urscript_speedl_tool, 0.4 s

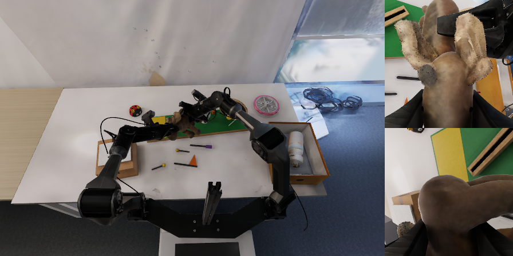R -49 762 560, -69 71 10, 71 70 -6, 44. L -94 733 472, 70 55 46, 66 -74 -13, 41. Camera 966, -1 84 55, 100 1 0

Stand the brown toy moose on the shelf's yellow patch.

speedl(in_tool([-0.003, 0.001, 0.002, 0.00, -0.01, 0.00]), a=5) # right
rq_move(255) # right
speedl(in_tool([-0.001, 0.001, -0.001, -0.02, -0.01, 0.01]), a=5) # left
rq_move(255) # left
